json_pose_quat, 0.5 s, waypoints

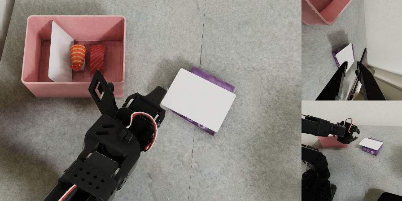R 208 -89 91, 78 -32 -53, 44 -32 84, 13. Camera -24 -98 675, 35 3 -94, 10 -100 0
{"arm": {"position": [0.208, -0.089, 0.091], "rotation": [0.384, 0.757, 0.440, 0.292], "gripper": 0.013}}

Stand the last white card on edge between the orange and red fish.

{"arm": {"position": [0.203, -0.090, 0.068], "rotation": [0.411, 0.728, 0.477, 0.271], "gripper": 0.012}}
